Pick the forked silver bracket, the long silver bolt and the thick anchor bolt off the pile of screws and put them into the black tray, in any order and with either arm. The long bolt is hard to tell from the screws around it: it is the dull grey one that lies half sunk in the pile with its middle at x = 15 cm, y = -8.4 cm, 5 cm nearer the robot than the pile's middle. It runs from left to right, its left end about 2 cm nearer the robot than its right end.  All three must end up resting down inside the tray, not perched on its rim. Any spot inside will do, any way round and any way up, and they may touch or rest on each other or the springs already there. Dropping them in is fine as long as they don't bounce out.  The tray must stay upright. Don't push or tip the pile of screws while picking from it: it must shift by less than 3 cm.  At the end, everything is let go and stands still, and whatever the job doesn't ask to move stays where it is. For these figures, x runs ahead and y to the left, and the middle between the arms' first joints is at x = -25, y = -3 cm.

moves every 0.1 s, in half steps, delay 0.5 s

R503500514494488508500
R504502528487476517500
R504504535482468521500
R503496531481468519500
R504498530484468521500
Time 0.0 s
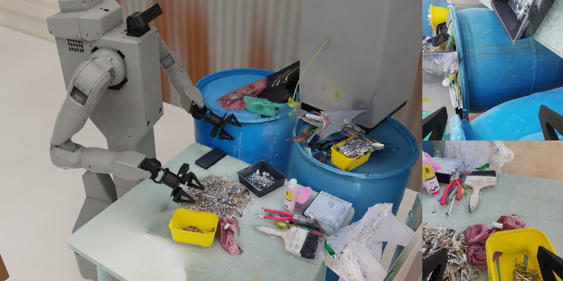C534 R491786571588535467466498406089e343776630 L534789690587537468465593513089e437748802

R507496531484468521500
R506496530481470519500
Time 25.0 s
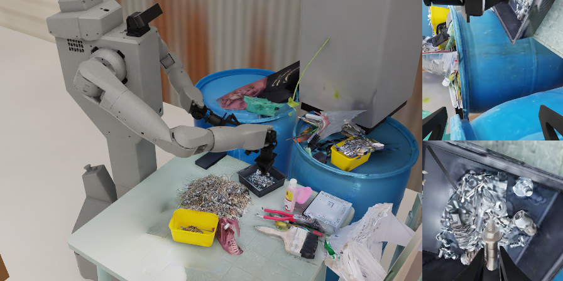C534 R565817644499600501557500582023e473738592 L534789690587537468465593513089e437748802

hold
R480468486
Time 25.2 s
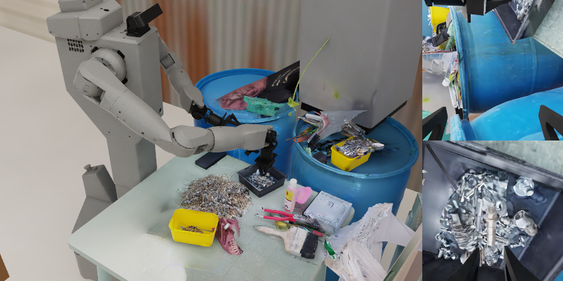C534 R565817644500600500557500582024e473738592 L534789690587537468465593513089e437748802

R462438471
R448446449501500502514
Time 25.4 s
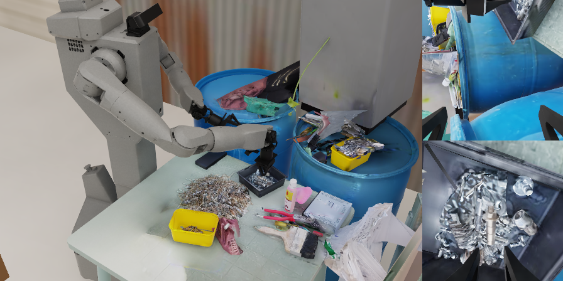C534 R565817644500600500557500582024e473738592 L534789690587537468465593513089e437748802

R450470431500502500514
R451486435498502501508
R446492443498502501515
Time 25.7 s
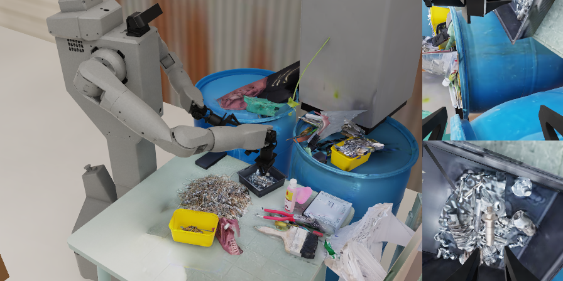C534 R564815645501600500557499582024e472738589 L534789690587537468465593513089e437748802

R442498451500502500514
R443502459500500500508
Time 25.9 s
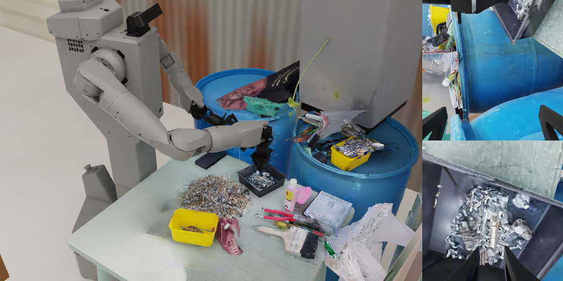C534 R558809644500600502555498583030e470737582 L534789690587537468465593513089e437748802

R443508452501500502508
R443510448501502502508
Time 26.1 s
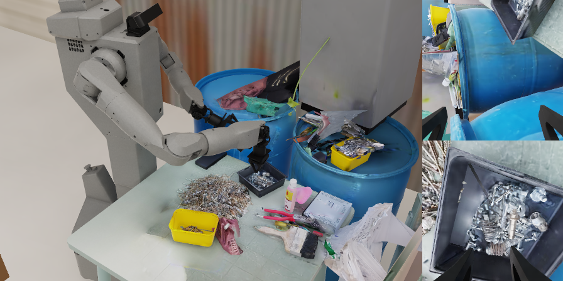C534 R554807636500600501557499582037e466737574 L534789690587537468465593513089e437748802

R448512449498502501505
R464510466
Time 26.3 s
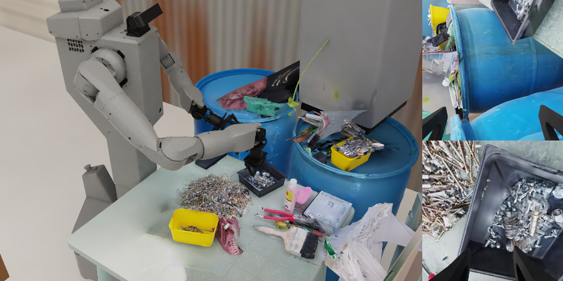C534 R549806632501600501557499582049e462737568 L534789690587537468465593513089e437748802

R475514477
R481516488
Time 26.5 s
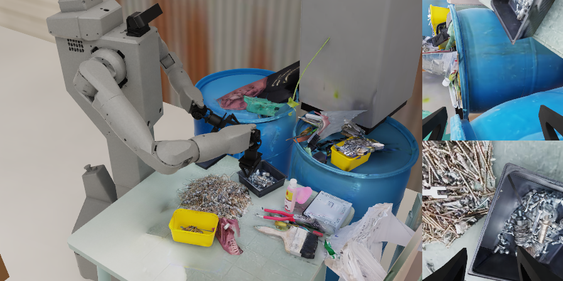C534 R542807628500600502556498583054e457738562 L534789690587537468465593513089e437748802

R478516487
R479518484
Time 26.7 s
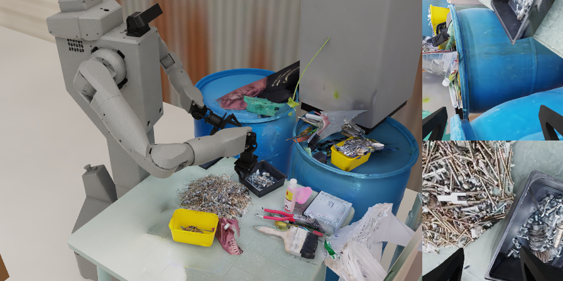C534 R538808624500600501557499582056e454738558 L534789690587537468465593513089e437748802

R484514480
R489510487
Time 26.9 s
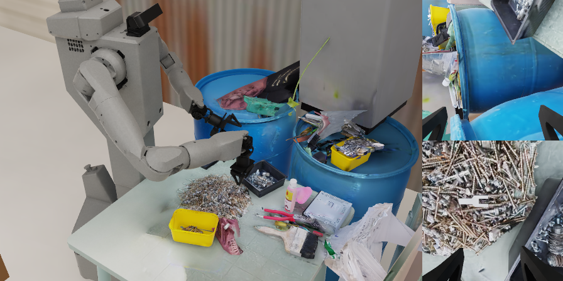C534 R536809621500600500558500582056e451738556 L534789690587537468465593513089e437748802

R490508491
R489508493
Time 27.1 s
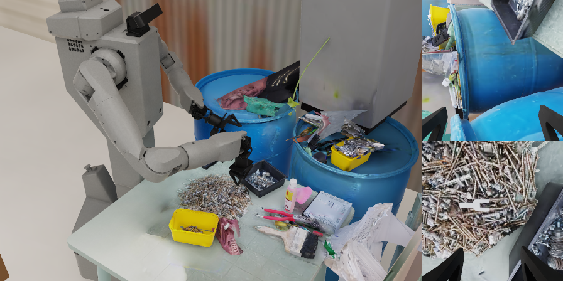C534 R534810621500600501557499582056e450738555 L534789690587537468465593513089e437748802

R488510491
R490508491
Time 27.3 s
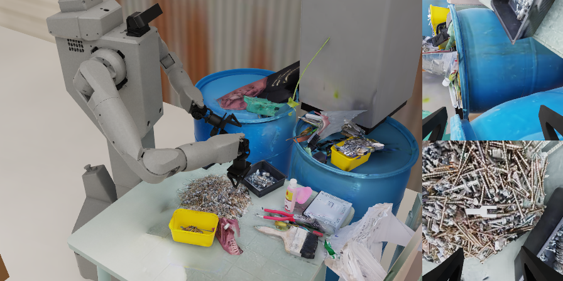C534 R532812619500600500557500582056e448739553 L534789690587537468465593513089e437748802

R495504493
hold
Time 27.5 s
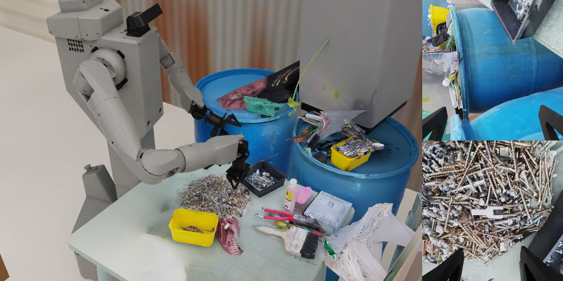C534 R532813618500600501557499582056e447739553 L534789690587537468465593513089e437748802

hold
hold
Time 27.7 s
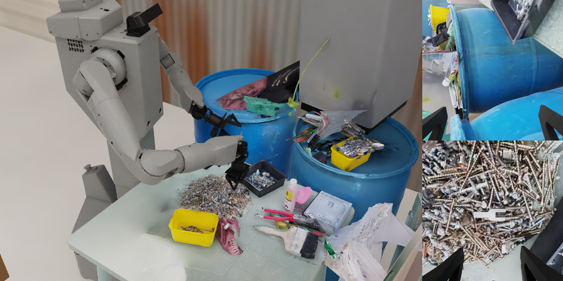C534 R531814618500600501557500582056e446739552 L534789690587537468465593513089e437748802

R497502503
R494508506
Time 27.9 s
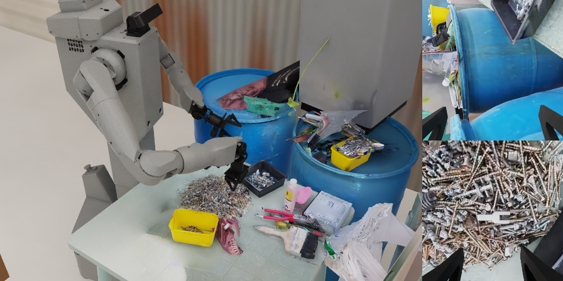C534 R530814617500600500557500582056e446739552 L534789690587537468465593513089e437748802

R493508505
R489510506
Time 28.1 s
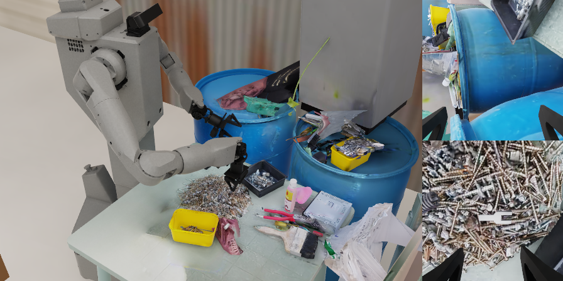C534 R530814617500600500557500582056e446739552 L534789690587537468465593513089e437748802

R490510508
R494506506
R492508507
R492508507
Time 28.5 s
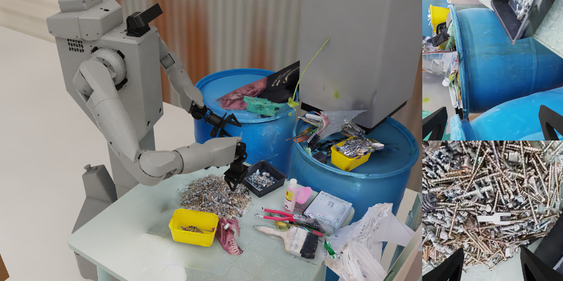C534 R529815618500600500557500582056e445740552 L534789690587537468465593513089e437748802

R494508506
R491510505
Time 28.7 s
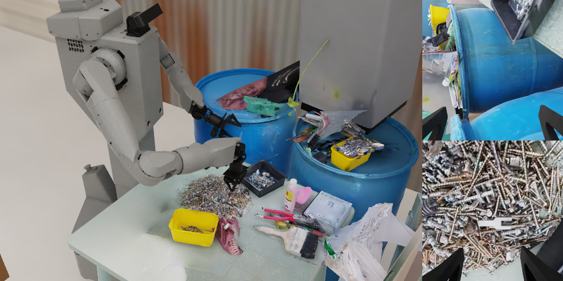C534 R529816618500600500557500582056e445740552 L534789690587537468465593513089e437748802

R492510507
R493508505
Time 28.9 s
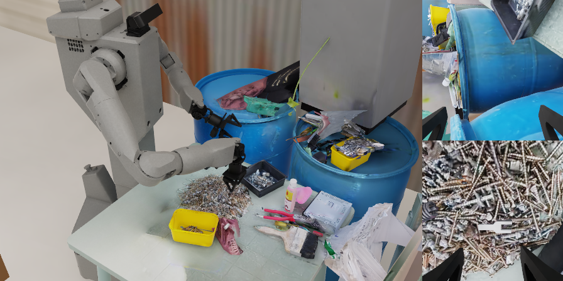C534 R528816618500600500557500582056e445740552 L534789690587537468465593513089e437748802

R495510504
R499512503
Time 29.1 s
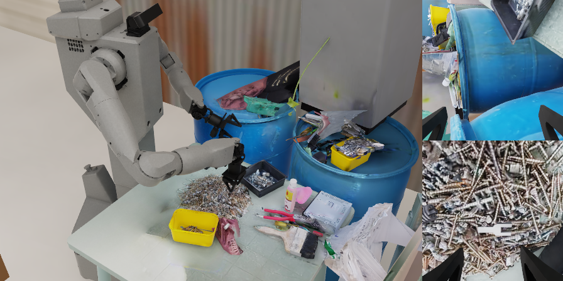C534 R528817619500600500557500582056e445741552 L534789690587537468465593513089e437748802

R498514501
R497516503
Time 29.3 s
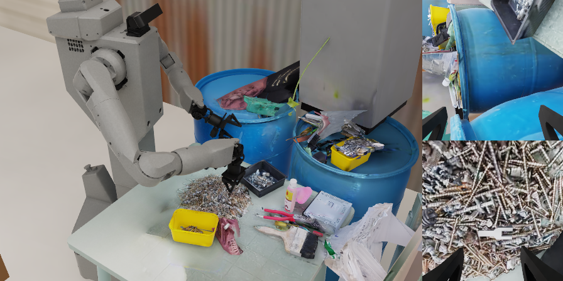C534 R527818619500600500557500582056e444741552 L534789690587537468465593513089e437748802

R499516503
R498514501
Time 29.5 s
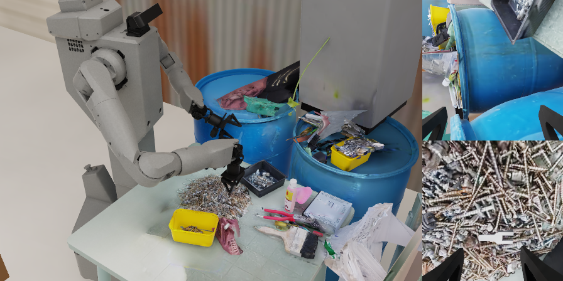C534 R526819619500600500557500582056e444741553 L534789690587537468465593513089e437748802

R499514503
R499516503
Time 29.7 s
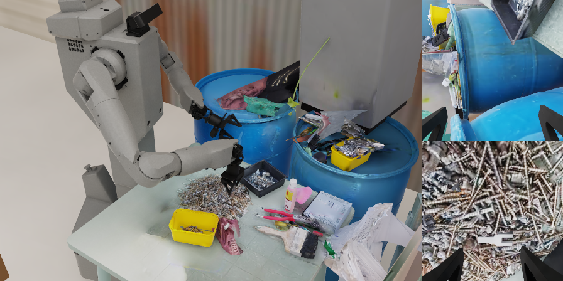C534 R526819620500600501557499582056e444742553 L534789690587537468465593513089e437748802

R500516500
R499516503
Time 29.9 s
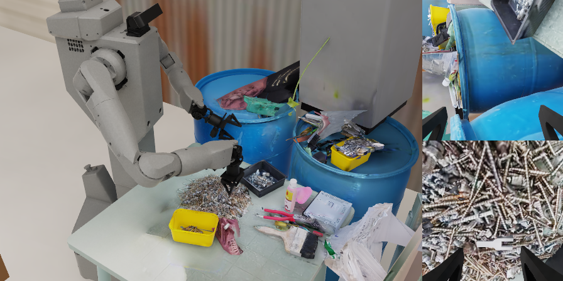C534 R526821620500600500557500582056e444742553 L534789690587537468465593513089e437748802

R499516503
R499518503
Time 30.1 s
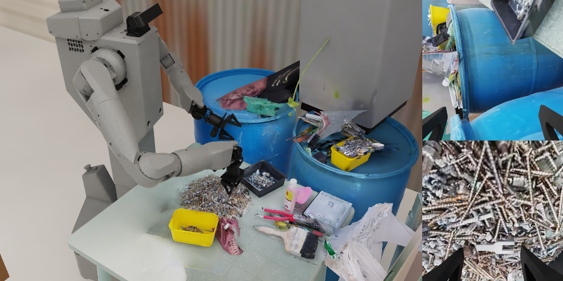C534 R526822620500600501557499582056e444743553 L534789690587537468465593513089e437748802

R500500500
hold
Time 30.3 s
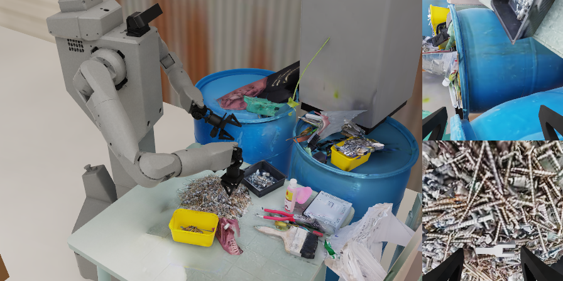C534 R526823620500600500558500582056e444743554 L534789690587537468465593513089e437748802

hold
hold
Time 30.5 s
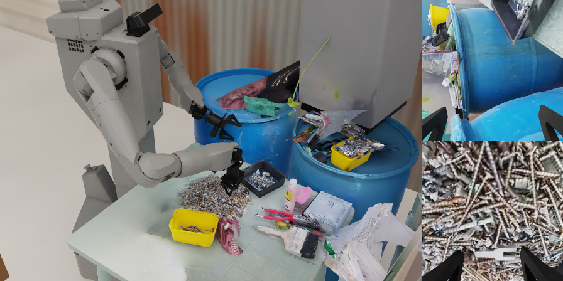C534 R526824620500600500557500582057e444743554 L534789690587537468465593513089e437748802

R501502504500500500476
R501502502500500500476
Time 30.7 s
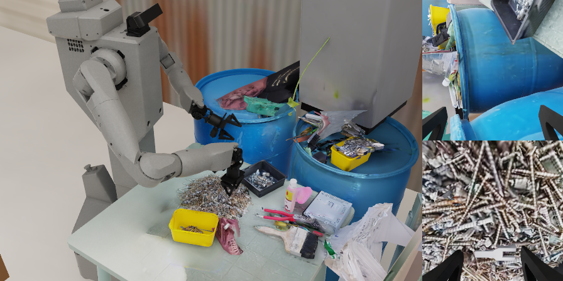C534 R526824620500600500557500582057e444743554 L534789690587537468465593513089e437748802

R501502502500500500487
hold
hold
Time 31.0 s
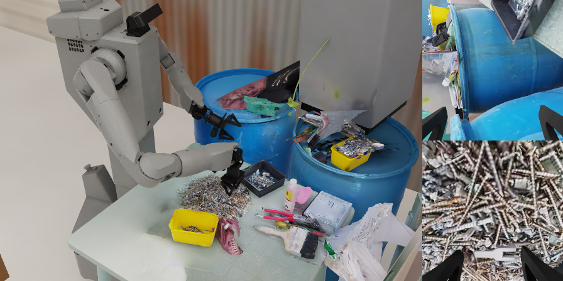C534 R526824620500600500557500582052e444743554 L534789690587537468465593513089e437748802

hold
R501480502500500500506
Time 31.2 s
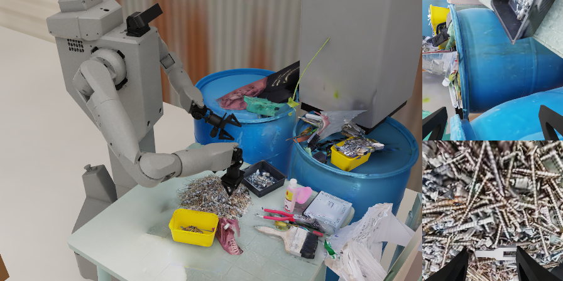C534 R526824619500600500557501582038e444743554 L534789690587537468465593513089e437748802

R501458502
R506434500
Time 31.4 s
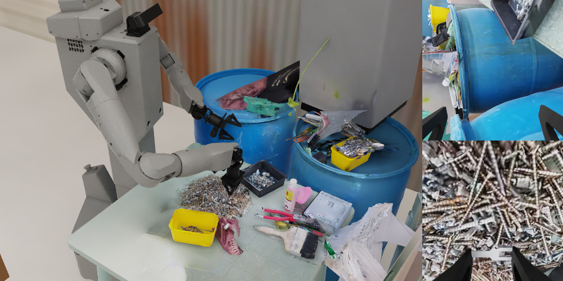C534 R526824619500600500557501582038e444743554 L534789690587537468465593513089e437748802

R515418501
R519440493
R513472493
R502494493
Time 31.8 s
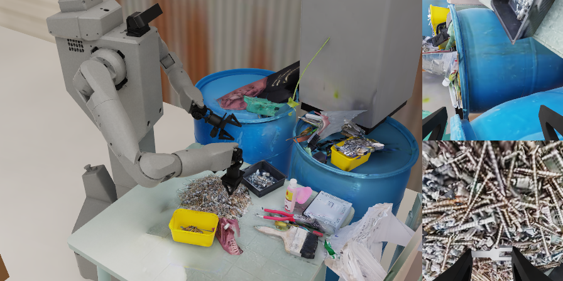C534 R525821621499600501557500582038e444742554 L534789690587537468465593513089e437748802

R492504494
R494502496
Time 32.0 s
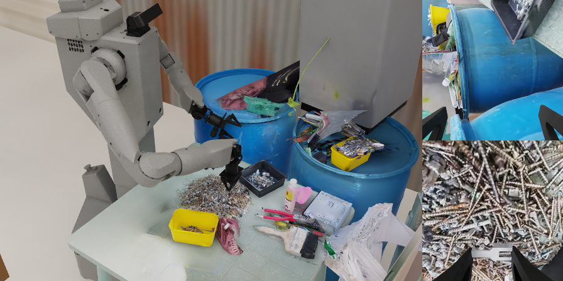C534 R526816622499600501557500582038e445741553 L534789690587537468465593513089e437748802

R498498494
R500498494
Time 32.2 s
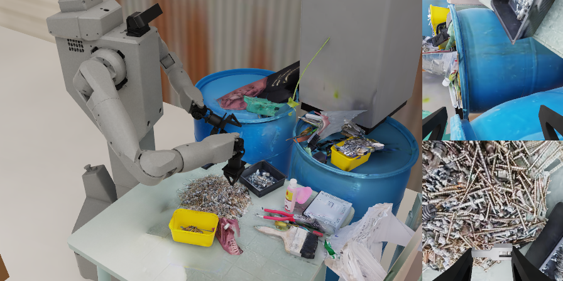C534 R529810622501600501557498582038e446739552 L534789690587537468465593513089e437748802

hold
hold
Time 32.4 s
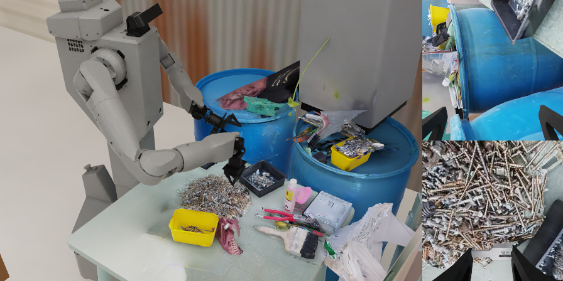C534 R528811622501600501557499582038e446739552 L534789690587537468465593513089e437748802

hold
R522488515
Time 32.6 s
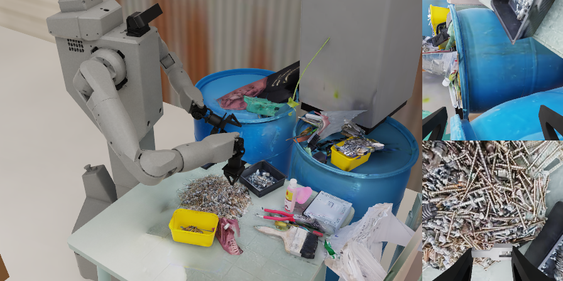C534 R528811622500600500557500582038e446739552 L534789690587537468465593513089e437748802

R546478533
R563472546
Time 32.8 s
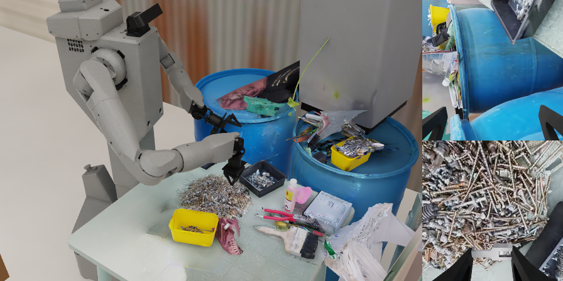C534 R528811621500600500557500582038e446739552 L534789690587537468465593513089e437748802

R550470544
R549478542
R552492539
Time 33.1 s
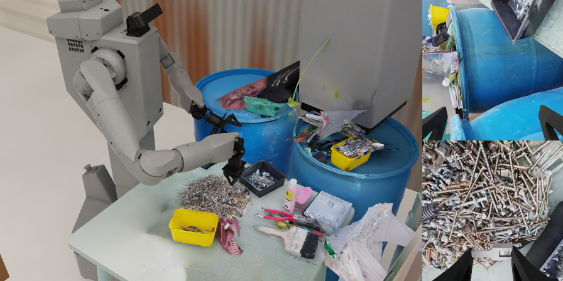C534 R528812621499600500557501582038e447739553 L534789690587537468465593513089e437748802

R565498539
R545496537
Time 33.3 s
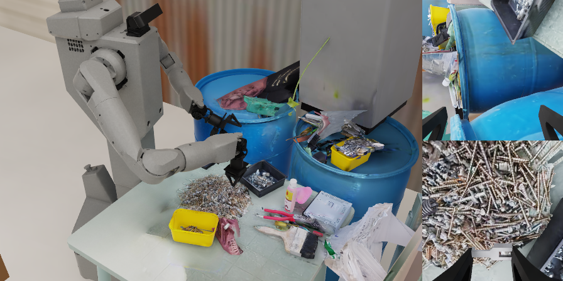C534 R534809625499600499558501581038e452739558 L534789690587537468465593513089e437748802

R548496545
R554502544e544486552
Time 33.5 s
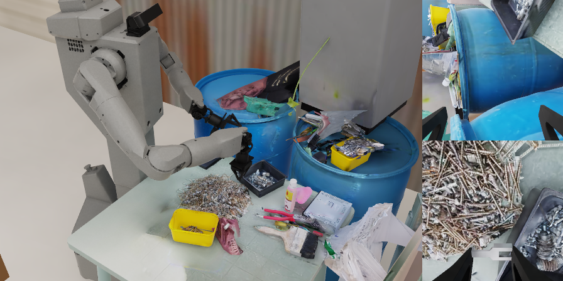C534 R538806629500600501557499582038e455738560 L534789690587537468465593513089e437748802

R563510539501500497500e547486560
R546500534
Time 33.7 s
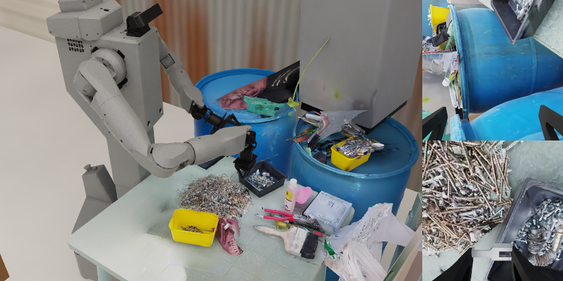C534 R543808629499600499559501581038e458738565 L534789690587537468465593513089e437748802

R535508532
R528518524
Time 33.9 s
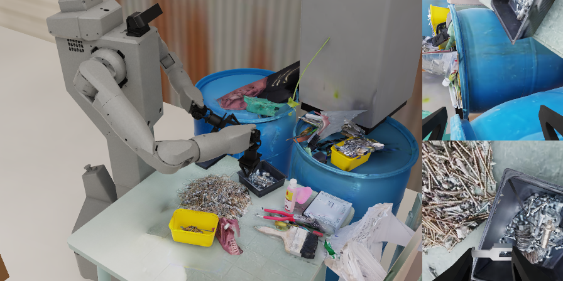C534 R548808635499600500558501582038e463738571 L534789690587537468465593513089e437748802

R525524517
R519520517
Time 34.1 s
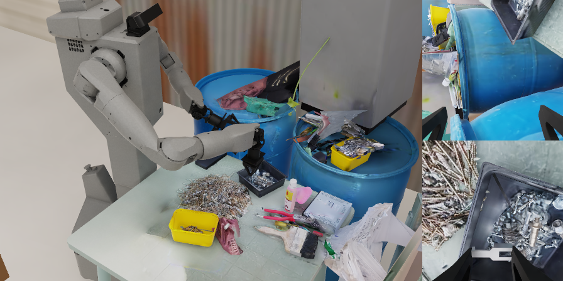C534 R553810637499600499558501581038e467737575 L534789690587537468465593513089e437748802

R514518516
R512514515
